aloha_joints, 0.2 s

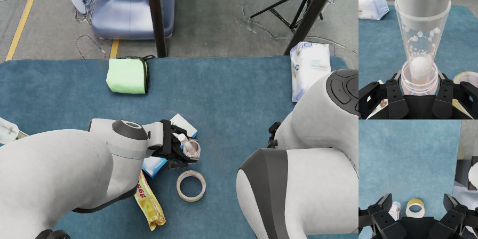R joints 0 -40 1 -153 -1 112 45, 330 -251 308, -2 -3 -100, -100 -1 2, 85. L joints -29 21 7 -134 -94 129 104, 438 -79 84, 0 -82 -58, -100 0 0, 51. Camera 207 -53 880, 39 2 -92, -2 -100 -3
[-0.512, 0.369, 0.123, -2.343, -1.648, 2.244, 1.808, 0.60, -0.007, -0.692, 0.018, -2.662, -0.020, 1.946, 0.789, 1.00]

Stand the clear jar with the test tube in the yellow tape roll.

[-0.512, 0.369, 0.123, -2.343, -1.648, 2.245, 1.808, 0.13, -0.007, -0.692, 0.018, -2.662, -0.020, 1.946, 0.789, 1.00]
